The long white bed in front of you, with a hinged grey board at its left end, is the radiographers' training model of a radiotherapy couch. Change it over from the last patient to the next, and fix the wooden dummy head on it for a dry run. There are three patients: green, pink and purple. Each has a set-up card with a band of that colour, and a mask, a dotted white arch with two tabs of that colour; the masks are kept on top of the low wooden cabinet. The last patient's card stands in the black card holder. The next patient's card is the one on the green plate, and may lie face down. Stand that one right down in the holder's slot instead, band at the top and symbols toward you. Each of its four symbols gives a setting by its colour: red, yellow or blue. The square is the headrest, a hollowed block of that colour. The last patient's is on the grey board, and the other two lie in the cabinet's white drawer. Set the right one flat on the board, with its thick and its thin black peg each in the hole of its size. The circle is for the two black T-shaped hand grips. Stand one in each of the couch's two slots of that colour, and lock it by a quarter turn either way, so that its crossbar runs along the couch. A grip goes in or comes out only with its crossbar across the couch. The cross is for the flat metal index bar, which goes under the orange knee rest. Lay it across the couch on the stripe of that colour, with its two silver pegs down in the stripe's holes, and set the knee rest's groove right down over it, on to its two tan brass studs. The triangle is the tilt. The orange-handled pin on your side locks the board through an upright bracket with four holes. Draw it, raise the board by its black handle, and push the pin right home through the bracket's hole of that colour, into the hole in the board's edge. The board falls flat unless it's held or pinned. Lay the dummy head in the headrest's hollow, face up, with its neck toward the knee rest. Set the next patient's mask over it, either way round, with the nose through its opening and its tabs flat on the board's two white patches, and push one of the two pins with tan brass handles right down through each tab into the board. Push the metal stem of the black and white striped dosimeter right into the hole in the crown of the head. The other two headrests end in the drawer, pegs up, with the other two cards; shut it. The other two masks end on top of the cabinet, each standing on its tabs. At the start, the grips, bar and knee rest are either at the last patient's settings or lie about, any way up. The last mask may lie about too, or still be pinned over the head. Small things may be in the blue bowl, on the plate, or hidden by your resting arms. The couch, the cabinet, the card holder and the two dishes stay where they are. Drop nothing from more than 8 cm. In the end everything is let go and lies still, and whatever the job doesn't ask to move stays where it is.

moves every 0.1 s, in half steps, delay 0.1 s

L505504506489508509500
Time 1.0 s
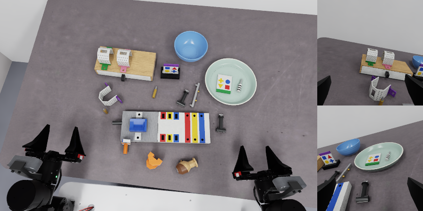C571 R573658270495514599595530501093 L431648285515504599597480486093

L507508513476514518500
L516510523470520523500
L523514528470522523500
L523518532470522523500
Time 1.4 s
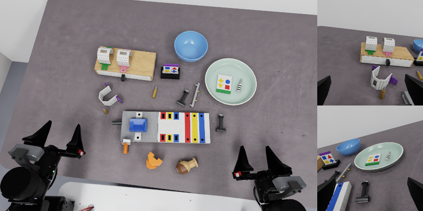C571 R573658270495514599595530501093 L432650288521522595597487482093

L523516534472520525500
L523518536472520525478
L521518538470520525478
L522520540470520525489
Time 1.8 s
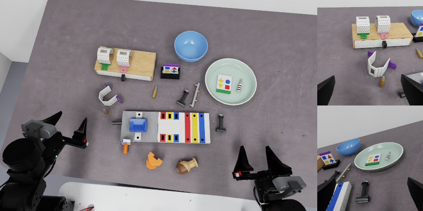C571 R573658270495514599595530501093 L437655296528548583595497470073

L524522540470522523500
L523524538470520523500
L521524536470520525500
L521526536470520525500
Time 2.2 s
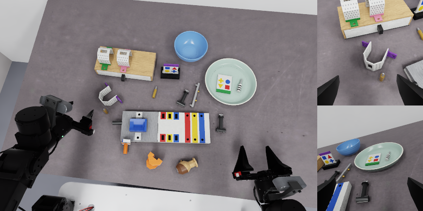C571 R573658270495514599595530501093 L441659304529568567590503457072

L521528538468520523500
L521530536468520523500
L519530534468520523500
L519532530466520523500
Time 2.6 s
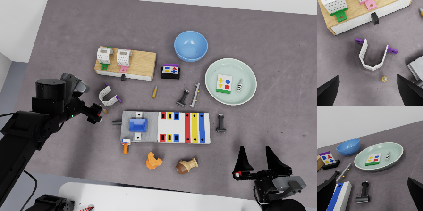C571 R573658270495514599595530501093 L445663312526582551585506447072

L519532528466520525500
L518534526466520525500
L518536524466520523500
L516536519464518523500
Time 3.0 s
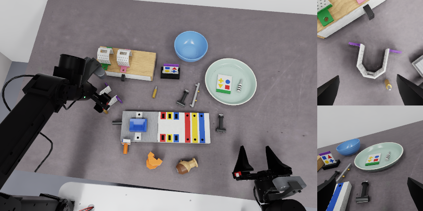C571 R573658270495514599595530501093 L450669320516595527575507434072

L513534513466518523500
L506524501475512514500
L502524496477512512500
L502524500477512514500
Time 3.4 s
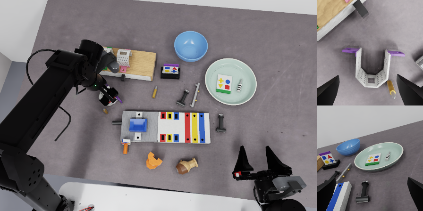C571 R573658270495514599595530501093 L452673323507599513569504428072

L504528498477512514500
L503522494481508510500
L501518492488504505500
L501520492492502503500
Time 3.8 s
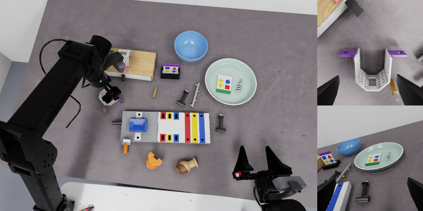C571 R573658270495514599595530501093 L452676324501600502565501424072

L503524494
L504526496
L504520496
L502514496
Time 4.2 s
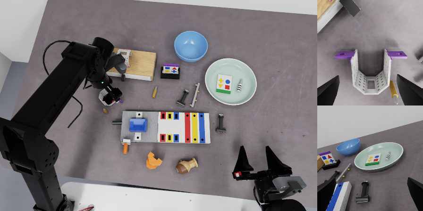C571 R573658270495514599595530501093 L453678323500600501564501423072

L500512496
L500510496
L500510496
L500510496
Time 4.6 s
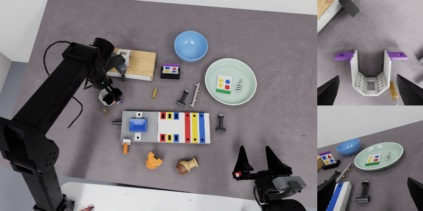C571 R573658270495514599595530501093 L453679323500600501564501423072

L500508496
L500504496
hold
hold
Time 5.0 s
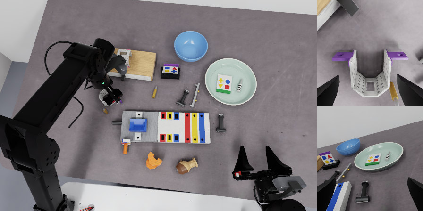C571 R573658270495514599595530501093 L453679323500600500564500423072

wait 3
L500506498500500498500
L498510496
L498514498
L500512504
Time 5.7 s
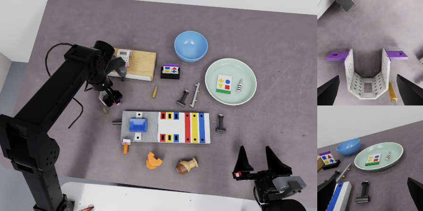C571 R573658270495514599595530501093 L453682321500600498564498423072

L503508506
L503508506
L502510504
L502512504
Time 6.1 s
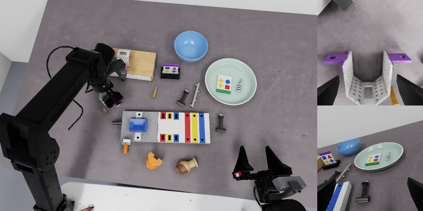C571 R573658270495514599595530501093 L453685321500600499564499423072

L502508504
L502502504502500498460
L502500504502500498460
L500500502502500500460
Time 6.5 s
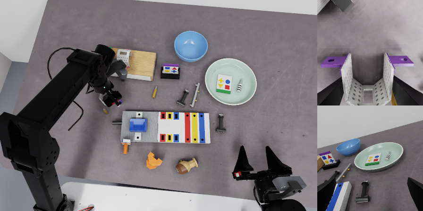C571 R573658270495514599595530501093 L453686322501600499564499423054

L500500502502500500460
L500500502502500500460
L500500502502500500460
hold
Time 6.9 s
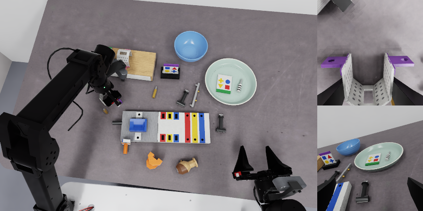C571 R573658270495514599595530501093 L453686322501600499564499424052

hold
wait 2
R484486520 L500484502
R465470539 L500470502
R477460534506504499500 L500472500
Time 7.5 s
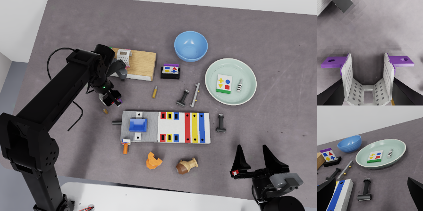C571 R570659272492518598595530502093 L453685322501600500564499423052

R477456534510506501500 L502478496497488494490
R461466538506506501500 L505482493497478488490
R457468536506504501500 L506482495497476486490
R459466536508506503468 L510480497497476486490
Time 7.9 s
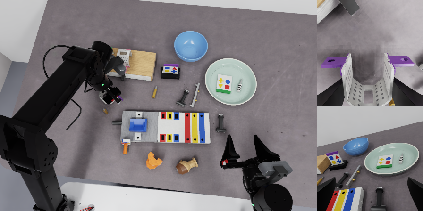C571 R562655279492517598596529503093 L453682322505600500570496428052

R449470539506506503468 L514482497495474486490
R443472539506504503481 L516480499497474486490
R443472537507506505500 L516480499495474484490
R441476537507508507500 L518478500495474484490
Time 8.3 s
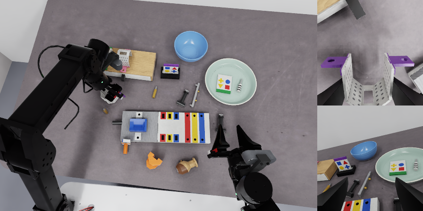C571 R551651286493516599596529502061 L456680322514599500580489440052

R441480535507508509500 L518478500495474484490
R441482535509508509500 L520482500493474485490
R437484534509508509500 L520482500493474485490
R437486534507508509500 L520482500493474487490
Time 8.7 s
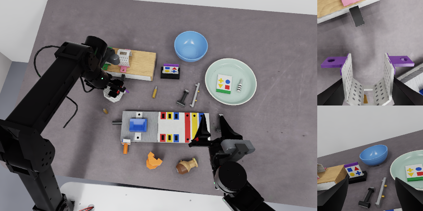C571 R539649293496513599595532500061 L459677323523597500586479454052

R437488532507510509500 L522484502491474487490
R436492530507510509500 L524482504491474485490
R434496530505508508500 L524484502491474485490
R434496530505508508500 L524486500489474485490
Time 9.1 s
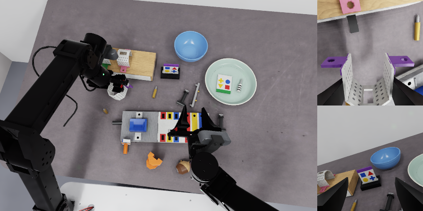C571 R525648299500509600593537497061 L463675324532595500590470470052

R434500528505506508500 L524486504489474485490
R434504528505506508500 L524486504489476485490
R434506526505508508500 L524486504489476485490
R432508524505508508500 L527484506487476485490
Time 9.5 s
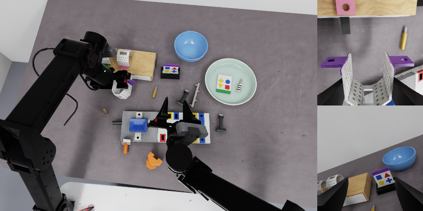C571 R511647305502506600591541495061 L468673324540592500591460486052

R432512524505508508500 L529484506487476485490
R437526518505510510500 L530484503485474485490
R441542511507512511500 L532482503482474483490
R458538504505510510500 L526486504487480485490
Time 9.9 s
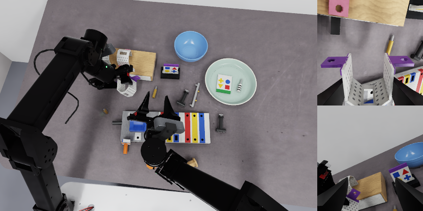C571 R498650309507502600588547493061 L473670326549587499587451504052

R485520515502506504500 L528486504485478485490
R505504530 L533484505480474482490
R504508522 L539480505476470480490
R501514510 L543478506474470478490
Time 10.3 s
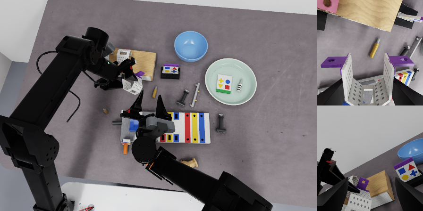C571 R496652313512500599585551490061 L479668327559581499578443526052

R494514501 L541478504472472478490
R494514501 L536480503472472478490
R494514501 L532480503470474481490
R496510500 L530480503472476480490
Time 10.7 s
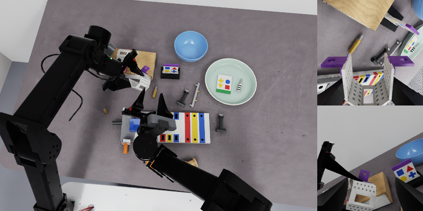C571 R496652313512500599586550490061 L485665328569573498565440546052

R498504500 L522486502481484488490
R498504500 L520488500481488490490
L520490500481488490490
L520490500481488488490
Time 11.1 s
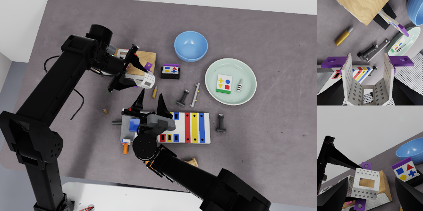C571 R495653313511501599586550490061 L489662329576565497553442562052

L516490501485490491490
L514492499479490490490
L516490499475486486490
L512490499477488486490
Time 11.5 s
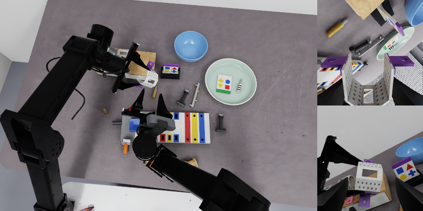C571 R495653313511501599586550490061 L492661329580559495544447572052

L508490499475488486490
L504492498468486483490
L502496498477490488490
L500498500490494495490
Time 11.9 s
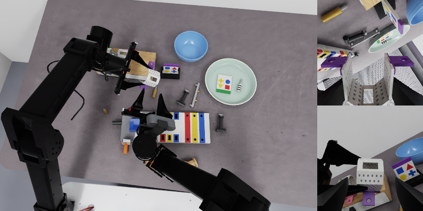C571 R495653313511501599586550490061 L493660329585552493534454582052

L502496500
L502496498
L500492498
L500492498
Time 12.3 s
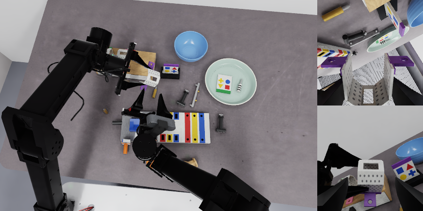C571 R495653313511501599586550490061 L493660329586551494532456584052

L502494498
L502494498
L500496500
hold
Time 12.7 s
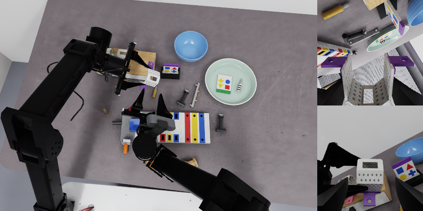C571 R495653313511501599586550490061 L493659329586550494532456584052

hold
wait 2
R497500512500498504500
R494502525503496506500
R497504530
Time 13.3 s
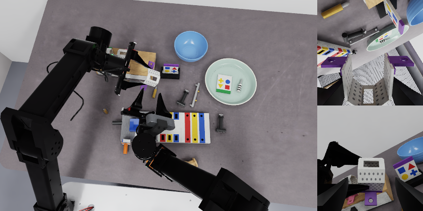C571 R494653314510500599586551491061 L493659329586550494532456584052

R504502528
R504498524
R503498514
R501500510
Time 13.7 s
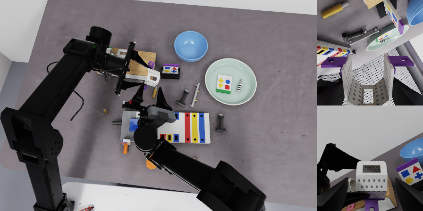C571 R495654319510500600585552492061 L493659329586550494532456584052

R501500514
R503500516
R503502516
R503502516
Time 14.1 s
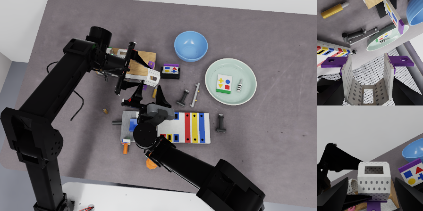C571 R494654321509500600585552492061 L493659329586550494532456584052

R503502510500500500460
R502500504500500500460
R500500500500500500460
R500500500500500500460
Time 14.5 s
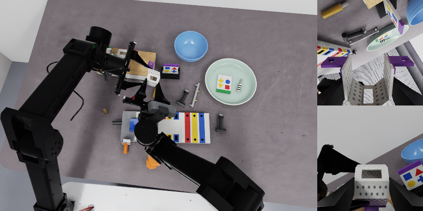C571 R495654323510500600585552492044 L493659329586550494532456584052

R500500500500500500460
R500500500500500500460
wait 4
L500500500500500500514
L500500500500500500514
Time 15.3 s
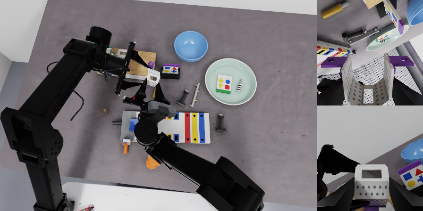C571 R495654323510500600585552492044 L493659329586550494532456584052

L500500500500500500511
hold
hold
hold
